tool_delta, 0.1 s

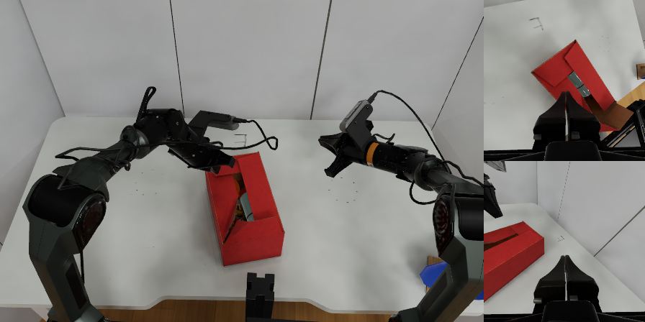R 196 766 658, -63 44 64, 63 -19 75, 0. L -62 793 601, 39 90 21, 86 -27 -44, 0. Camera 980, 0 79 62, 100 0 0

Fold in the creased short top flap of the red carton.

R508500497500502497500 L500503499500500500500
